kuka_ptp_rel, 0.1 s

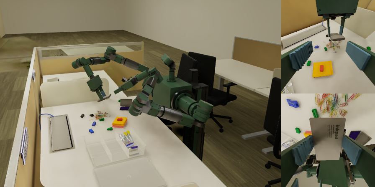R joints 26 74 -15 -59 141 103 74, 527 -181 159, -38 25 -89, -49 -87 -4, 59. L joints -24 95 -22 -116 -64 91 -83, 444 -67 236, 64 -54 -55, -64 -77 0, 73. Torso joints 509. Base. Head -18 46. Camera 899 1464 791, -35 -87 -34, -93 37 0

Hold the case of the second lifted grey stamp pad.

R: PTP_REL {A1 -0.51, A2 1.16, A3 0.24, A4 2.69, A5 2.00, A6 0.68, A7 3.24}
R: GRIP(46.7)
L: PTP_REL {A1 0.99, A2 0.46, A3 1.44, A4 0.96, A5 1.49, A6 -1.12, A7 0.43}
L: GRIP(72.4)
